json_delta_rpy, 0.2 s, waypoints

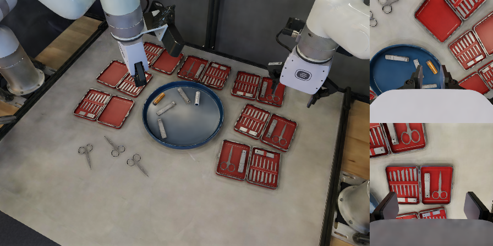R 178 -286 128, 1 0 -100, -9 -100 0, 89. L 64 118 147, 3 1 -100, 68 74 3, 30. Camera -358 -215 703, 50 23 -83, 40 -91 -1

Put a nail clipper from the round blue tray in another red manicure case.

{"right": {"position": {"x": -0.5, "y": -0.4, "z": -0.3}, "rotation": {"roll": 0.2, "pitch": -0.2, "yaw": 0.0}}, "left": {"position": {"x": 10.1, "y": -34.2, "z": -49.1}, "rotation": {"roll": 0.0, "pitch": 1.1, "yaw": 9.4}}}
